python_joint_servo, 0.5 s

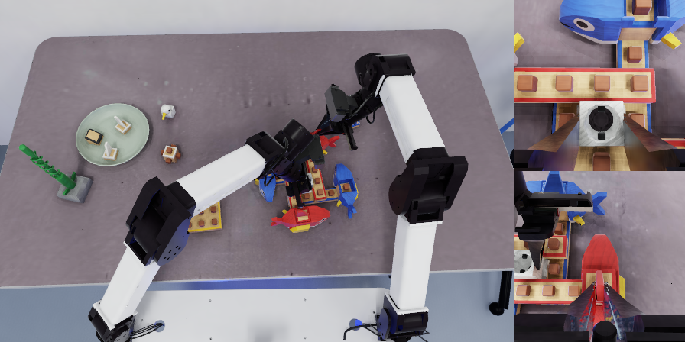R joints 5 134 127 -85 -37 -93, 438 -156 120, -9 61 -79, 99 14 -1, 6. L joints -47 131 108 -42 15 32, 338 -123 49, 7 -48 -88, -99 -15 0, 31. Camera 2 5 866, 41 -1 -91, 0 -100 1
right.servo_j([0.082, 2.334, 2.223, -1.483, -0.647, -1.629])
right.gripper.move(0.006)
left.servo_j([-0.828, 2.289, 1.879, -0.726, 0.258, 0.554])
left.gripper.move(0.031)

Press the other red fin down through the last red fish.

right.servo_j([0.081, 2.321, 2.155, -1.415, -0.642, -1.629])
right.gripper.move(0.000)
left.servo_j([-0.828, 2.313, 1.858, -0.768, 0.212, 0.549])
left.gripper.move(0.000)
